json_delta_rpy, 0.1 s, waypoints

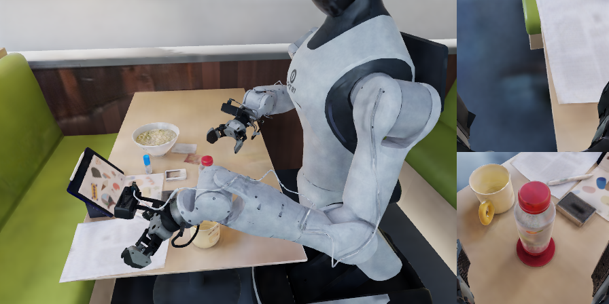R 322 -117 205, 66 66 -36, 71 -71 0, 119. L 554 252 198, 78 -10 -61, -12 -99 1, 120. Camera 385 732 767, -9 -82 -57, -99 11 0

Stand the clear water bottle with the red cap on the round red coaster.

{"done": true}
